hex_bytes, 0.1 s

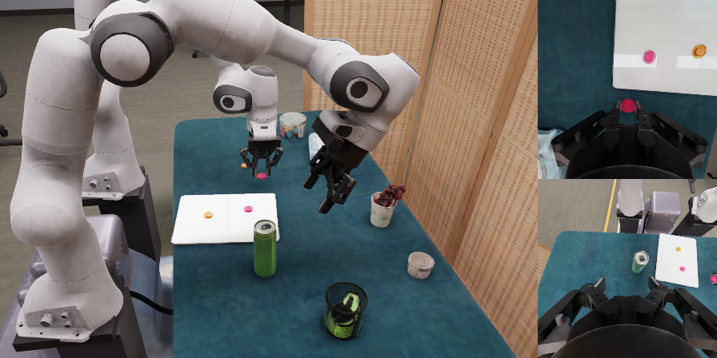R 100 575 760, -49 86 -13, -26 -1 97, 85. L -24 759 1136, -2 100 -1, -99 -2 -12, 27. Camera 831, 0 57 82, 100 0 0

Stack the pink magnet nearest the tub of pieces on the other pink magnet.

8008008008008008000008E187D805800800800FFF
